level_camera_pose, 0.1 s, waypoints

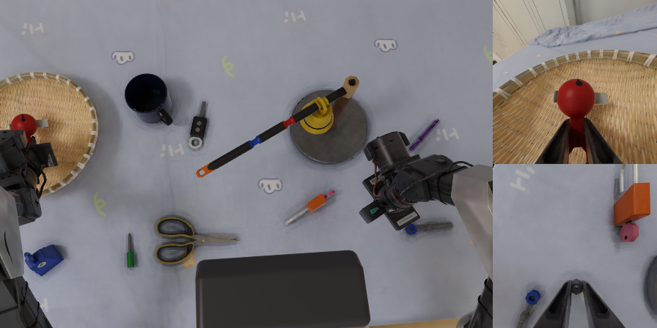R 275 956 142, 2 100 -2, -53 3 85, 14. L -458 948 275, -30 68 67, 96 20 21, 15. Camera 1002, 0 97 23, 100 0 0
R569739285502600498447503585014 L385737319470568567596520521015

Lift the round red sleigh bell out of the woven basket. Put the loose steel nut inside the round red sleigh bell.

R568736286501600500446500584000 L385733319471568568596520522000
